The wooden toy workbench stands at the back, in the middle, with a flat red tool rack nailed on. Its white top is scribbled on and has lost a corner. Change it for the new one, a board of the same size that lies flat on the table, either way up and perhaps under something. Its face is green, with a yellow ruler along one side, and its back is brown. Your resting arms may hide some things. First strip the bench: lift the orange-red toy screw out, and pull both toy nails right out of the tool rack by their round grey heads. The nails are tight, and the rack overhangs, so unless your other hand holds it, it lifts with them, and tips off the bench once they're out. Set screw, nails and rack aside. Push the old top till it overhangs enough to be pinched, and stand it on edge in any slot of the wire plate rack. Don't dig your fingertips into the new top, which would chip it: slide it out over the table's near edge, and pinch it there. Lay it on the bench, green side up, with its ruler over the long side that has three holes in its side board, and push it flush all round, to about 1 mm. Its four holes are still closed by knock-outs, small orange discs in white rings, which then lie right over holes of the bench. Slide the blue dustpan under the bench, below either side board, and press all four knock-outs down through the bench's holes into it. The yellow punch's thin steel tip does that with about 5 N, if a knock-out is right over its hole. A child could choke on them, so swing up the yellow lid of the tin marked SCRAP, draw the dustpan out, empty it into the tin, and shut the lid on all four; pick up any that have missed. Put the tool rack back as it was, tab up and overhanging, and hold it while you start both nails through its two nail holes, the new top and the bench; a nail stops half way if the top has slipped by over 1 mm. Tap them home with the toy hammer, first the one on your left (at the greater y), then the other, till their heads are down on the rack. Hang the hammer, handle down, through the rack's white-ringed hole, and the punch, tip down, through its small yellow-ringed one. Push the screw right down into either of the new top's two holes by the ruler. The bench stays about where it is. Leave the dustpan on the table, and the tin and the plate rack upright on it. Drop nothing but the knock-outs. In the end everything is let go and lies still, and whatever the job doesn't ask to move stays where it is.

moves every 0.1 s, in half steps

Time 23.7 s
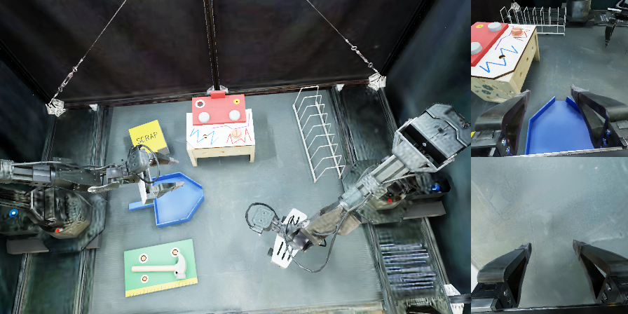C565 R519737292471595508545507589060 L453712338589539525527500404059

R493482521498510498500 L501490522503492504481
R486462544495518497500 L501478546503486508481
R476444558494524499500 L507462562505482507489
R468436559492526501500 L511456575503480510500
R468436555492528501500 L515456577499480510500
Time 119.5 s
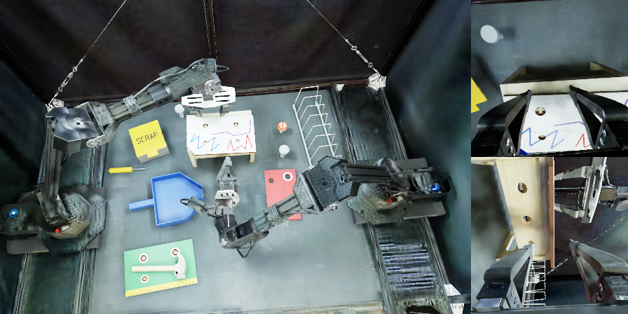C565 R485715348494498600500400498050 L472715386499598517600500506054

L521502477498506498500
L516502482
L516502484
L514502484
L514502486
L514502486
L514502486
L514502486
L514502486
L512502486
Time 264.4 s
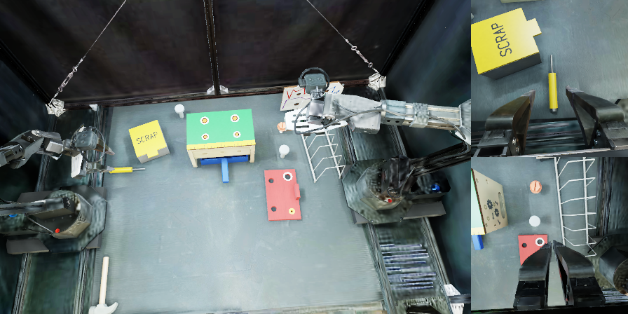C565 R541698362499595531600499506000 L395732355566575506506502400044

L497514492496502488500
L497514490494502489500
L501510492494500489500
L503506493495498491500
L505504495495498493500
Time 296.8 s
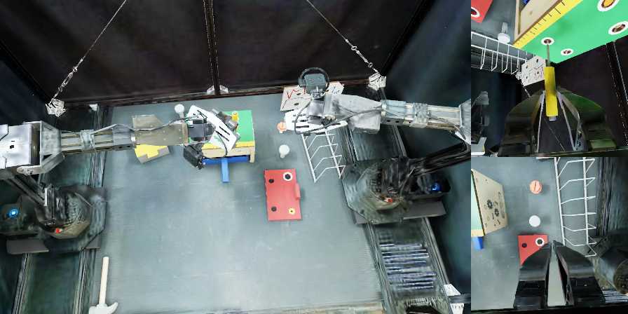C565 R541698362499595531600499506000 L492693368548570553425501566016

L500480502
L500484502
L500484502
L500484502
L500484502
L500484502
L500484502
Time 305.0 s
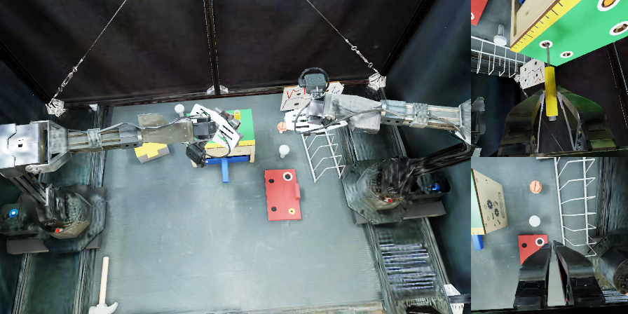C565 R541698362499595531600499506000 L493695370545571553425499566016

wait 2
L501496496500500498490
L499494494
L497476492501500494490
L495460493503500490490
L495464491501502492490
L496476488
L497488490
L497490492
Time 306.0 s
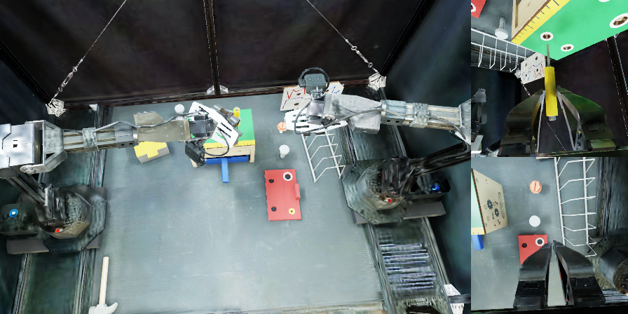C565 R541698362499595531600499506000 L493691370548570554425501566016

L497490492
L497490492
L495490495
L497494494
L497496494
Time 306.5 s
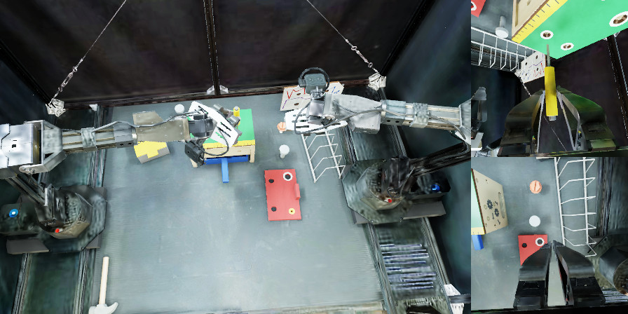C565 R541698362499595531600499506000 L493690370548569554425501566016

L497498494
L470498490
L442498490
L424498491
L422502495
L443504496
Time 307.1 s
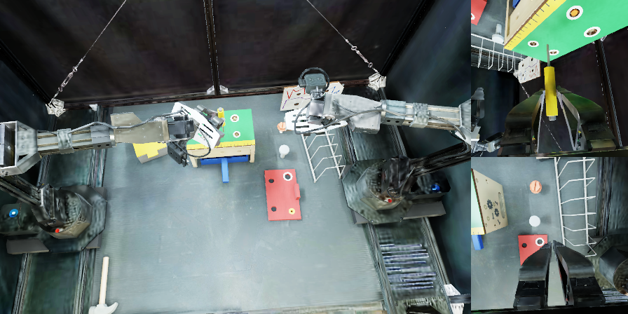C565 R541698362499595531600499506000 L481689369549569554425501566016

L453506495
L457508494
L459508494
L463508497
L473508496
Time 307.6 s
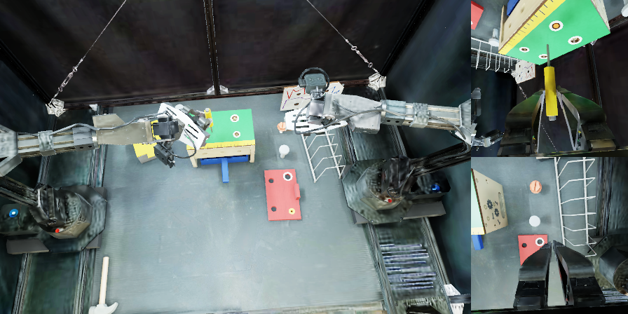C565 R541698362499595531600499506000 L473689368549568554425502566016

L477512495
L481514495
L479516497
L479518497
L480518499
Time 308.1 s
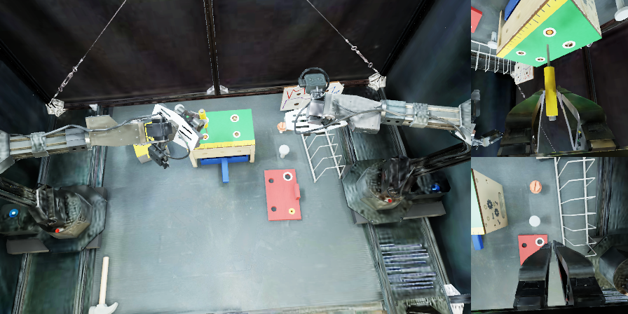C565 R541698362499595531600499506000 L470690368549568554425502566016

L484516498
L490514497
L493512497
L495512497
L495512497
L495514497
L495512497
L495510497
L495510497
L495512497
L495510497
L493510495
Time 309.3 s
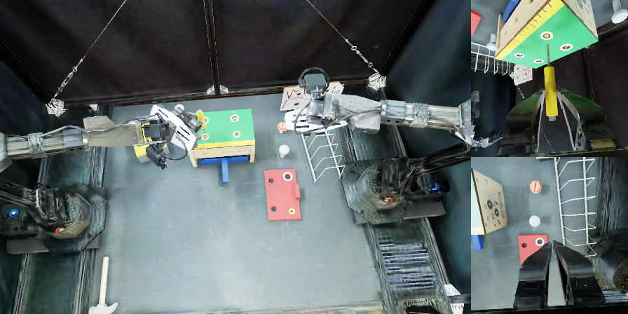C565 R541698362499595531600499506000 L468691368549568554425502566016

L495506497
L497506496
L497510496
L497508496
L497510496
L497508496
L497508496
L497508496
L497508496
L497512496499500504490
L499514496
L501514496
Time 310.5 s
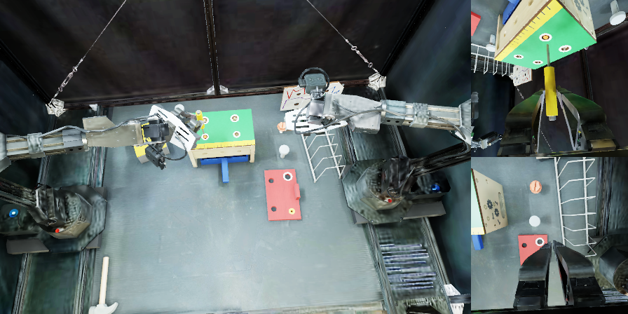C565 R541698362499595531600499506000 L467691368548569554425501566016

L503516495499500504490
L503516495
L503514495
L505510495
L505510495
L505510495
L505510495
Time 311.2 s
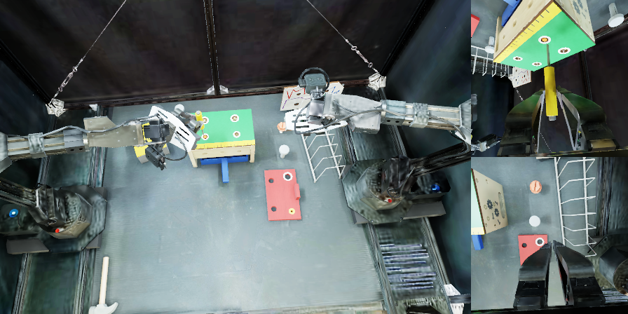C565 R541698362499595531600499506000 L467692368547570554424501565016

L505510495
L505506495
L503504495
L503500495
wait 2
L504500497
L508500497
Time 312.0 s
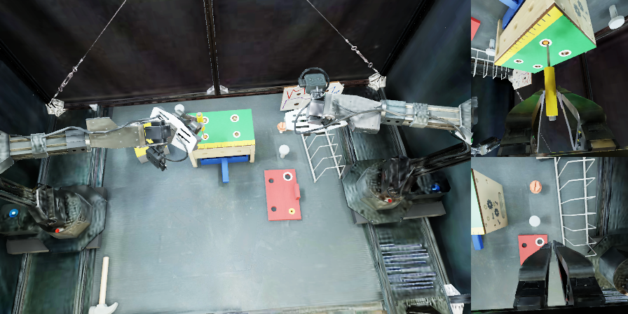C565 R541698362499595531600499506000 L468693368547570554425500566016

L508498499
L506496499
L506494501
L506492501
L506492501
L506492501
L506490501
L504494499
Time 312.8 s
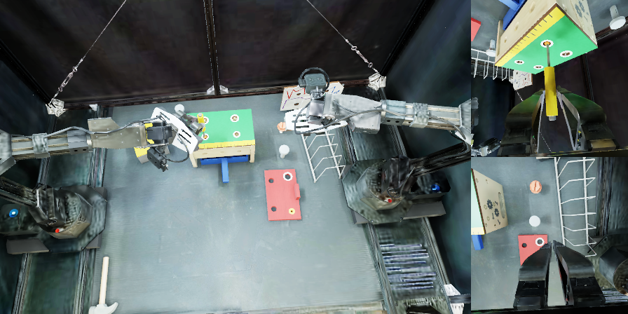C565 R541698362499595531600499506000 L468694367547571553425500566016

L502496500
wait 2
L502504500
L502512500498500502490
L502518500499500504490
L500520500499500506490
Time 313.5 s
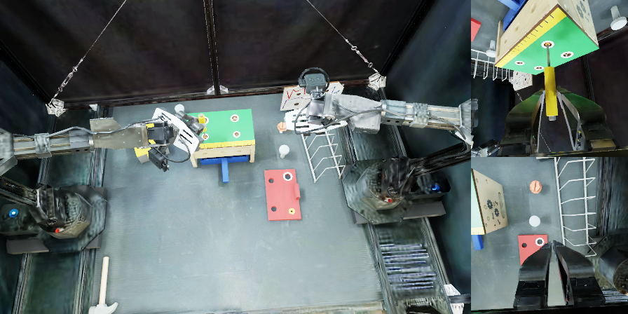C565 R541698362499595531600499506000 L469694367546571553425500566016

L500518498
L500520498
L500522498497500507490
L498522498497500507490
L498512498
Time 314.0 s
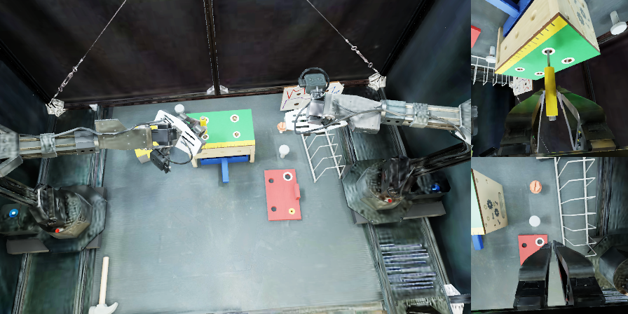C565 R541698362499595531600499506000 L469698367544573553425498566016

L496506501
L498504500
L498504500
hold
hold
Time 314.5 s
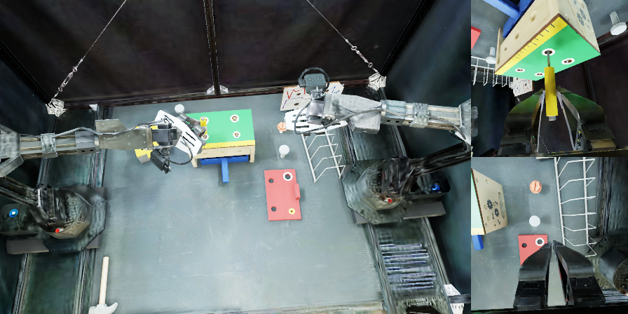C565 R541698362499595531600499506000 L469698367544573553425498566016

hold
hold
hold
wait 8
L498492500502500498490
L498480500501500494490
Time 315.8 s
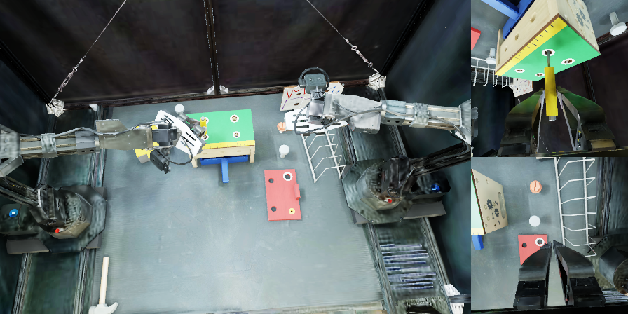C565 R541698362499595531600499506000 L469698367544573552425498566016

L500474502501500494490
L503472504501500492490
L503478504503500493490
L503478504503500493490
L501480504
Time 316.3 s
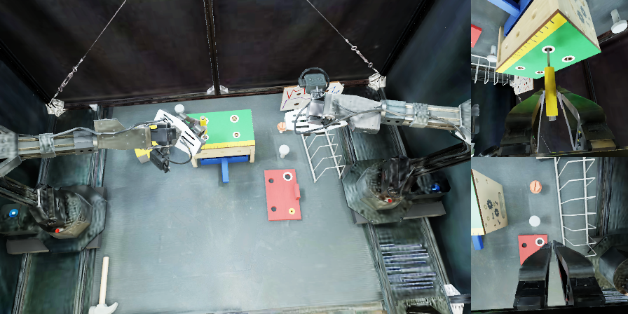C565 R541698362499595531600499506000 L469697367545572552425498566016

L499482504
L500484502
L501484504
L501486504
L501486504
L501488506
L503490506500498498490
L501490506
L501490506
L501492506
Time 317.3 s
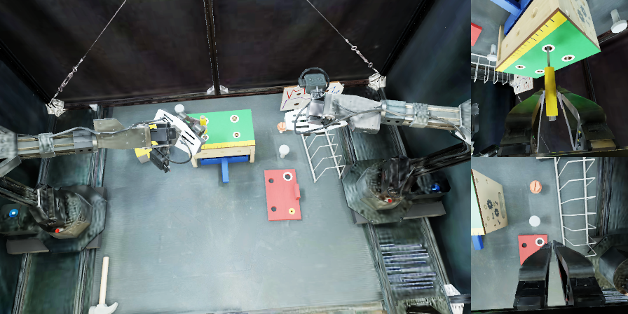C565 R541698362499595531600499506000 L469696367545572552425499566016

L501492506
L501492506
L501492506
L501492506
L501492506
L501492506
L501492506
L501492504
L501494504
L500496502
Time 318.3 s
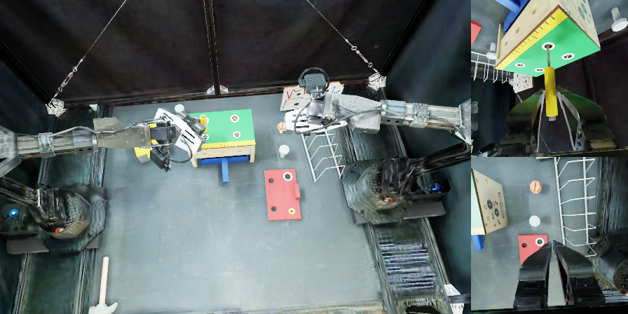C565 R541698362499595531600499506000 L470696368545572553425499566016

hold
hold
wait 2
L498496500502500498490
L496492501
L496486499501500496490
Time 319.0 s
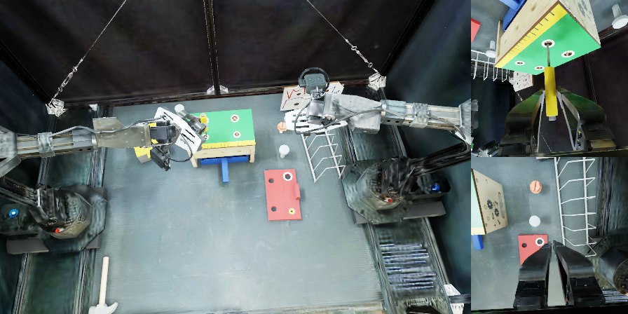C565 R541698362499595531600499506000 L470694368546571553425499566016

L494482499
L492472497501500494490
L490464497503500492490
L492474497501500494490
L493488497
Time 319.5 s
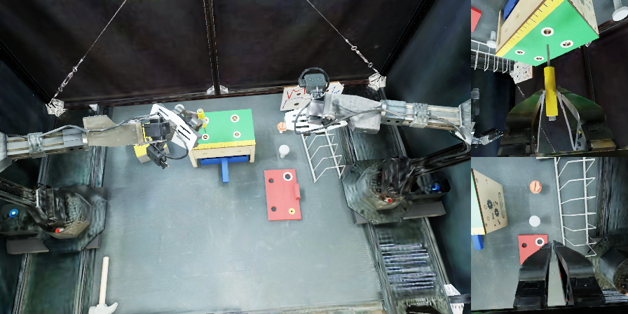C565 R541698362499595531600499506000 L469689368549568554425502566016

L496500499
hold
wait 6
L498504498
L498504498
L494504473487496506490
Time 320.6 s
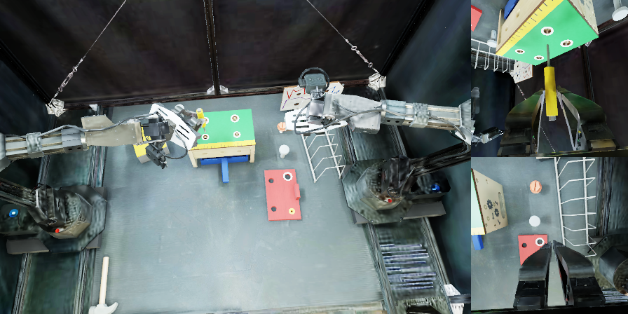C565 R541698362499595531600499506000 L468689367549569554424503565016

L488504445475492512490
L491504423467490513490
L501504409466494513490
L505512408466494513490
L505522410466492513490
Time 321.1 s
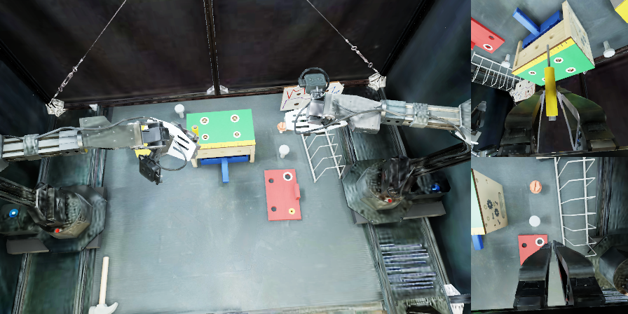C565 R541698362499595531600499506000 L465691353537585539419509558016

L506522430473494512490
L508526430473494512490
L509532424469492512490
L508528432473492510490
L510532426473494512490
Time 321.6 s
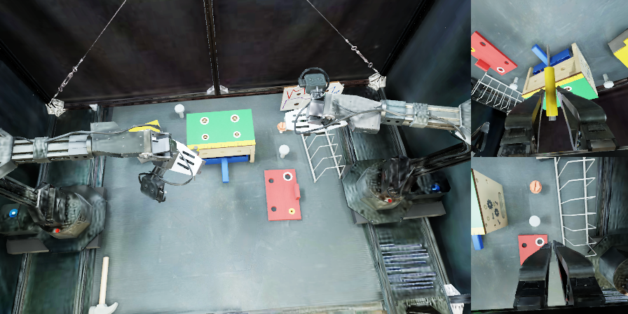C565 R541698362499595531600499506000 L465696340528593524415512551016

L511536422469492512490
L510532430473494512490
L510534428473494512490
L511538422469494512490
L510534428473494512490
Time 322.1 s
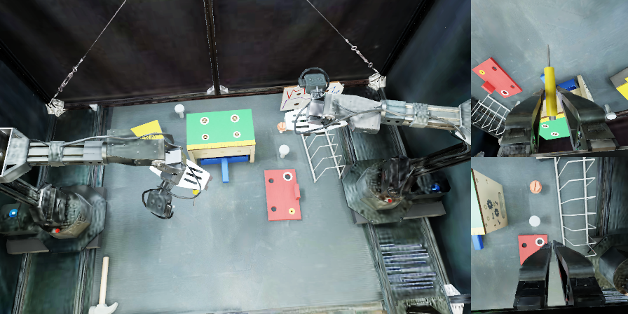C565 R541698362499595531600499506000 L465704325517598504410514542016

L512536428471494512490
L513540421469492512490
L510536430473492512490
L512538426471494512490
L513540421467492513490
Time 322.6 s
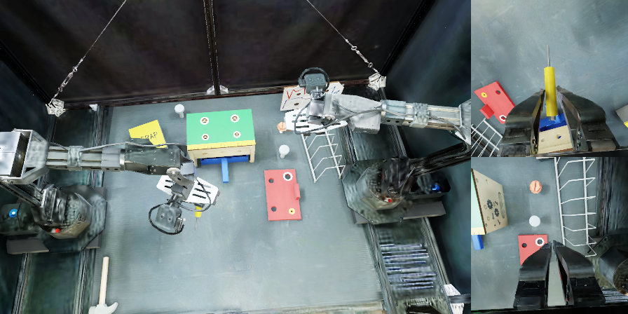C565 R541698362499595531600499506000 L467712312509598485407514533016

L512534430471494512490
L512536428471494512490
L515538421467492513490
L512534432473492512490
L514534431471492512490
